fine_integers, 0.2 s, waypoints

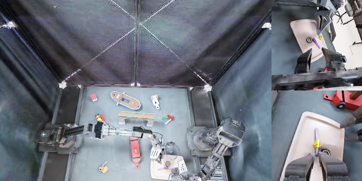R -191 -236 59, 18 58 -80, 93 16 32, 5. L -133 -171 73, -59 -40 -70, -80 38 46, 37. Camera -222 6 1251, 44 0 -90, 2 -100 1
-19097,-23573,5865,-16923,-22131,-8731,534,-13260,-17122,7324,14184,-18622,-524,3686

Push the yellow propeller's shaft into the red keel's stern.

-19493,-23502,6176,-16798,-22122,-8650,0,-13249,-17119,7313,14185,-18637,-536,3662
